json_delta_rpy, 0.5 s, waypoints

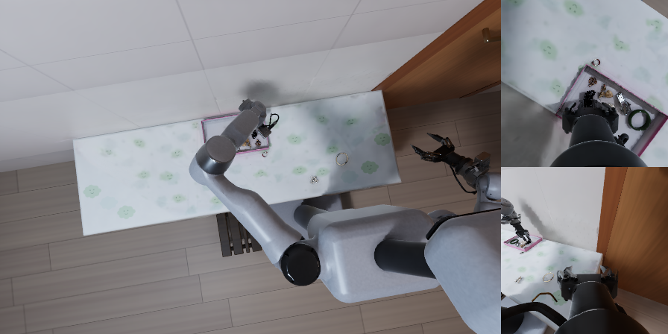R 288 -438 231, 71 33 -62, 40 -92 -3, 88. L 483 236 32, 0 0 -100, -54 84 0, 26. Camera 212 297 1284, 8 -2 -100, -17 -99 0

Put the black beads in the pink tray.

{"left": {"position": {"x": 1.2, "y": 3.0, "z": -10.0}, "rotation": {"roll": 0.3, "pitch": -0.1, "yaw": 0.0}, "grip": 0.27}}
